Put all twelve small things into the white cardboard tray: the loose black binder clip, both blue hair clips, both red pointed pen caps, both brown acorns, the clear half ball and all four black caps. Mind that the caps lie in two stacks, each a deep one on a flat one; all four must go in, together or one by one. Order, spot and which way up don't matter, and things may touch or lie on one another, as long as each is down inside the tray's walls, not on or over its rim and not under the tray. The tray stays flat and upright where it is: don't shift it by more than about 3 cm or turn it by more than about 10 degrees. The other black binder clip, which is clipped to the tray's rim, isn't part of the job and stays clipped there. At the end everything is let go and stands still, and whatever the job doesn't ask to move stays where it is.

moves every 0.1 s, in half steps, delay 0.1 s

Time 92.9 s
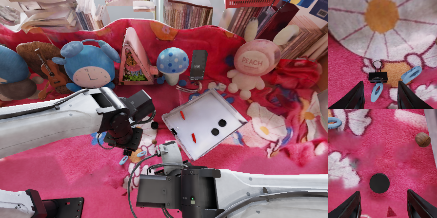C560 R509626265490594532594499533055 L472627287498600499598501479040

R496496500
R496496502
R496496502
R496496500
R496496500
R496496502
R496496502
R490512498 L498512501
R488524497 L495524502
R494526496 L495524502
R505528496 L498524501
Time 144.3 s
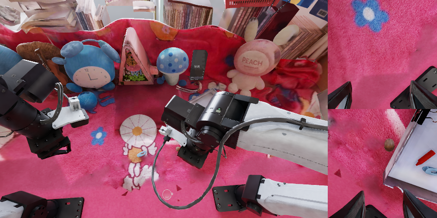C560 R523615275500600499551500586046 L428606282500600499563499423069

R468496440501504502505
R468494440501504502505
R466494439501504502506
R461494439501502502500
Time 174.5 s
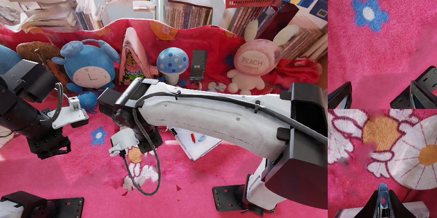C560 R492619289503600499456502590013 L428606282500600499563499423069

R562476549502488505490
R561474552502486505490
R561474553502486505490
R555474548505488506490
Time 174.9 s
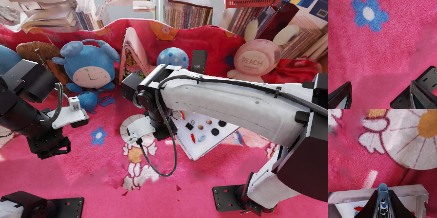C560 R503618298504600498454504589013 L428606282500600499563499423069

R557476549505488506490
R561474552505486506490
R555476548505488506490
R555476550505486506490
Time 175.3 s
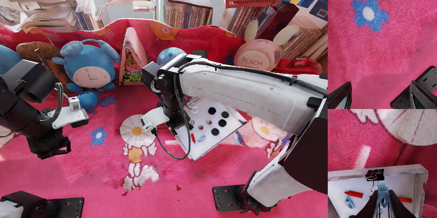C560 R513618306504600497452504588013 L428606282500600499563499423069

R558476551505486506490
R551476545505488506490
R554476546505486506490
R557476549505486506490
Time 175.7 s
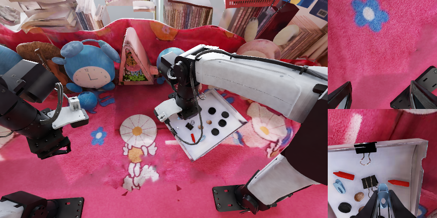C560 R521618313504600497450505586013 L428606282500600499563499423069

R552476547507488506490
R552476551507488506490
R553476555507486506490
R550476557507488506490
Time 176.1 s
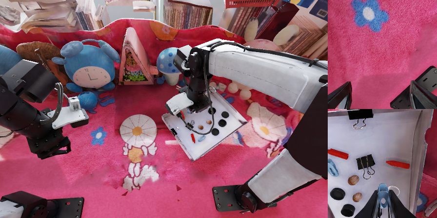C560 R531618320503600497448504585013 L428606282500600499563499423069

R551484560507486506490
R554492561504486505490
R555496559503488503490
R545518552503488503490
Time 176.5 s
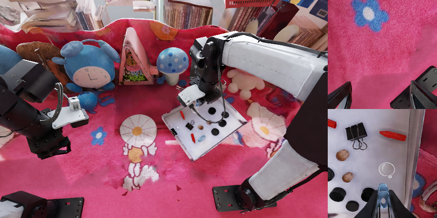C560 R541618329502600498446503584013 L428606282500600499563499423069

R536538545505488502490
R530548537503488503490
R524562513498490501490
R516572502497492499490
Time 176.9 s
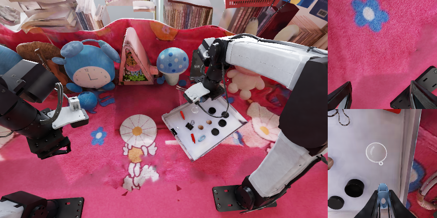C560 R545626335501600501443500582013 L428606282500600499563499423069

R511560495496494500490
R510544493
R508520499498498501515
R507508501501498502515
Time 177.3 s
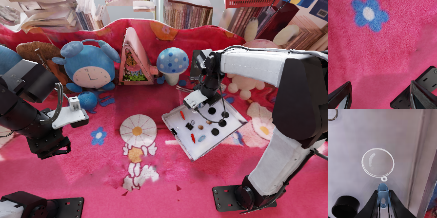C560 R545634335502600499441502581015 L428606282500600499563499423069

R507502501501498502512
R508498499
R506462499501502502500
R507424501501506502500
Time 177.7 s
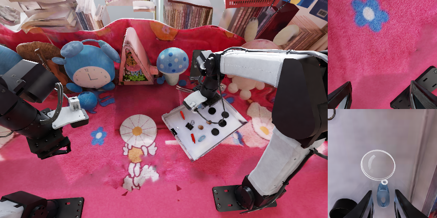C560 R546635334502600498441503581027 L428606282500600499563499423069

R509382505503520503500
R510350517515532504500
R531354501520542504512
R551368481520546504512
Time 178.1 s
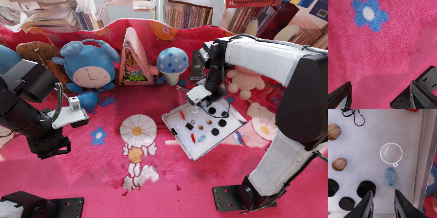C560 R548619331503600494450507586033 L428606282500600499563499423069

R565402464515544504515
R566426461512538503510
R556450459508530503505
R555462451505528502511
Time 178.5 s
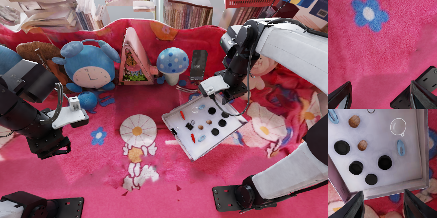C560 R558607325502600498469503595048 L428606282500600499563499423069

R557464446505528502511
R557462446505528502505
R558470448507526501511
R553482452505524502511
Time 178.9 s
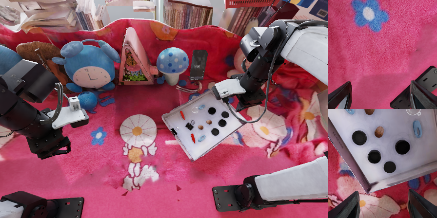C560 R567604317501600498482502598064 L428606282500600499563499423069

R549490454505522502505
R536490464505518502500
R528494470505512502500
R522496477505508502500
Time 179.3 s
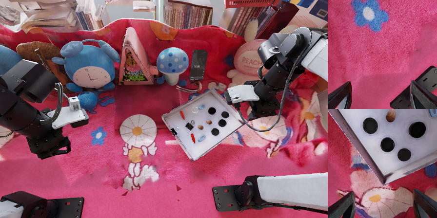C560 R574605311501600497492503600069 L428606282500600499563499423069

R521498478505506502500
R517496484507504501500
R514494487507502501500
R514494487507500501500
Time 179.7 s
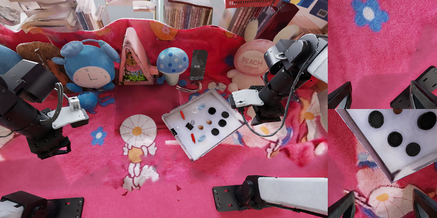C560 R577606308501600496497504600069 L428606282500600499563499423069

R514494487507500501500
R514494487507500501500
R509492491507500501500
R506490495507500501500
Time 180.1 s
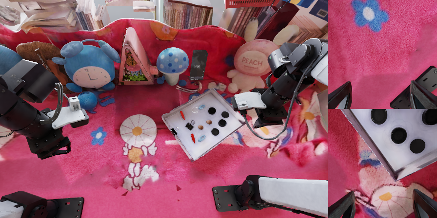C560 R579607306501600496498504600069 L428606282500600499563499423069

R504488498507498501500
R504488498507498501500
R504488498507498501500
R504488498507500501500
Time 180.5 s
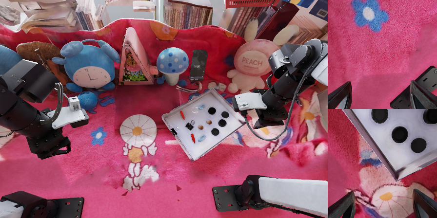C560 R579607306501600496498504600069 L428606282500600499563499423069

R502488499507500501500
R499490498507498501500
R499492498
R499494498
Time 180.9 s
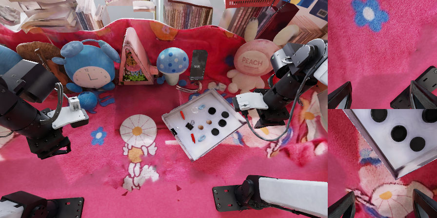C560 R579607306501600497498503600069 L428606282500600499563499423069

R499494498
R499494498
R500492500
R500492500
R500494500
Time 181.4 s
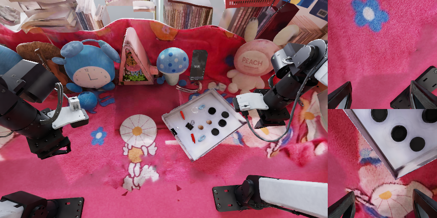C560 R579606306501600498497502600069 L428606282500600499563499423069

R500494500
R500496500
R498496501
R498494501
R497494499
R497496499
R497494499
R497496499
R498496501
R497496499
R497496499
R497496499
R497496499
R497496499
R498496501
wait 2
